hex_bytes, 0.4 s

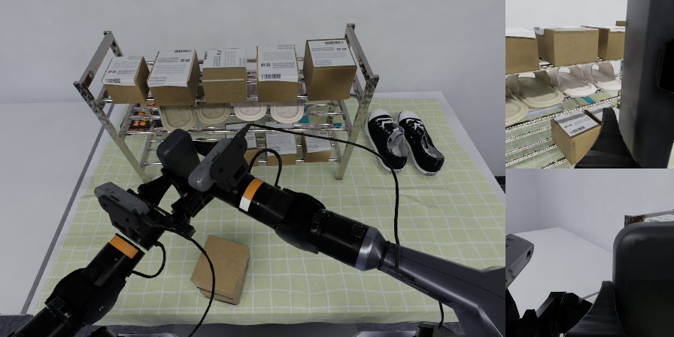R -131 359 276, -85 2 52, 52 0 85, 62. L -139 411 264, 52 -2 86, 86 -1 -52, 48. Camera 749, -3 82 58, 100 3 0

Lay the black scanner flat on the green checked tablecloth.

80E8068047F97FD808CA08047FD80080080080081B
